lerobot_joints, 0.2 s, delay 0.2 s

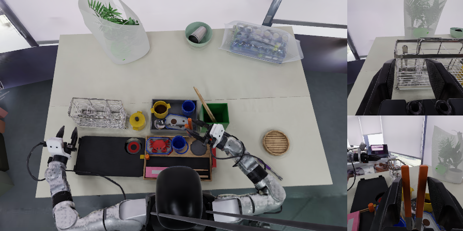R joints -21 -65 18 -29 67 -2 22, 283 -51 228, 50 86 11, 87 -50 1, 32. L joints 22 83 8 18 -90 -20 -33, 301 391 173, 99 -12 -12, -12 -99 1, 41. Camera -26 20 1103, 37 -1 -93, -3 -100 0
{"right_j1.pos": -20.8, "right_j2.pos": -65.1, "right_j3.pos": 17.9, "right_j4.pos": -28.6, "right_j5.pos": 67.5, "right_j6.pos": -2.0, "right_j7.pos": 21.9, "right_grip.pos": 38, "left_j1.pos": 22.5, "left_j2.pos": 82.8, "left_j3.pos": 8.1, "left_j4.pos": 17.8, "left_j5.pos": -89.8, "left_j6.pos": -19.9, "left_j7.pos": -32.8, "left_grip.pos": 50}

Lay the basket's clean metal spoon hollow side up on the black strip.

{"right_j1.pos": -28.4, "right_j2.pos": -62.5, "right_j3.pos": 22.6, "right_j4.pos": -27.3, "right_j5.pos": 68.6, "right_j6.pos": 2.7, "right_j7.pos": 25.5, "right_grip.pos": 0, "left_j1.pos": 22.5, "left_j2.pos": 82.8, "left_j3.pos": 8.1, "left_j4.pos": 17.8, "left_j5.pos": -89.8, "left_j6.pos": -19.9, "left_j7.pos": -32.8, "left_grip.pos": 49}
